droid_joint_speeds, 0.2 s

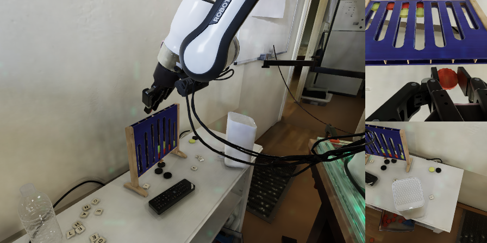R joints 39 22 -33 -132 17 179 7, 644 28 281, 50 -9 -86, 19 98 1, 31. Camera 336 571 515, 31 -85 -42, -94 -35 0

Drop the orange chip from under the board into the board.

[0.02, 0.01, -0.01, 0.00, 0.04, 0.00, -0.03, 1.00]
